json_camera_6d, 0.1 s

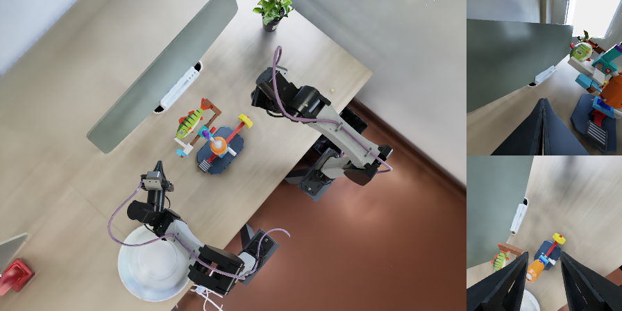R 87 -187 901, -34 -27 90, 90 17 40, 46. L -257 32 984, 3 -95 30, 100 2 -3, 0. Camera 1176, 0 -10 -100
{"right": {"position": [0.087, -0.187, 0.901], "rotation": [0.261, -0.948, -0.183, 0.902, 0.172, 0.395], "gripper": 0.046}, "left": {"position": [-0.257, 0.032, 0.984], "rotation": [-0.018, -0.296, -0.955, 0.999, 0.024, -0.027], "gripper": 0.000}}

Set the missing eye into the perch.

{"right": {"position": [0.112, -0.205, 0.909], "rotation": [0.385, -0.918, -0.096, 0.842, 0.307, 0.443], "gripper": 0.046}, "left": {"position": [-0.264, 0.015, 0.964], "rotation": [0.005, -0.243, -0.970, 0.999, 0.052, -0.008], "gripper": 0.000}}
